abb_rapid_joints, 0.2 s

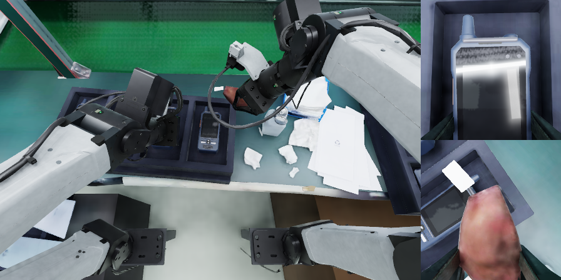R joints 11 89 74 -56 -23 -35, 319 -82 155, 21 44 -87, 78 -62 -12, 42. L joints -25 72 44 -35 -10 -18, 276 113 93, 49 -3 -87, -9 -100 -1, 54. Camera 47 -3 546, 40 -1 -92, 0 -100 1
T_ROB_R: MoveAbsJ [11.2,88.7,73.6,-56.4,-22.8,-35.0], vmax, fine, tool0;
T_ROB_R: g_MoveTo 42.0;
T_ROB_L: MoveAbsJ [-25.5,71.5,44.2,-35.3,-10.0,-17.7], vmax, fine, tool0;
T_ROB_L: g_MoveTo 54.1;

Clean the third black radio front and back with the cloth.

T_ROB_R: g_MoveTo 0.0;
T_ROB_L: MoveAbsJ [-25.4,72.4,39.7,-30.3,-9.9,-17.6], vmax, fine, tool0;
T_ROB_L: g_MoveTo 13.2;
